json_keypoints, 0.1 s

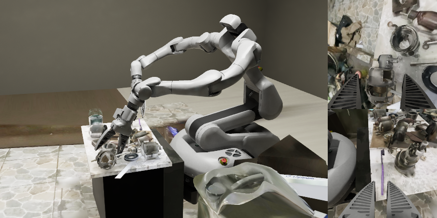R 471 -274 37, 12 60 -79, 98 -20 0, 33. L 770 216 70, 52 1 -85, -84 -15 -52, 114. Camera 1020 1686 823, -32 -88 -34, -94 34 0
{"right": {"points": [456.7, -345.7, 131.8, 445.2, -268.8, 36.7, 496.7, -279.1, 36.7]}, "left": {"points": [707.4, 215.1, 172.4, 713.9, 206.4, 35.4, 826.5, 226.1, 104.8]}}

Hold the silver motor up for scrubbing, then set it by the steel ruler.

{"right": {"points": [456.6, -355.8, 164.3, 445.5, -278.5, 69.3, 497.7, -289.2, 69.4]}, "left": {"points": [688.5, 217.7, 210.3, 695.0, 209.3, 73.2, 808.0, 229.3, 143.2]}}
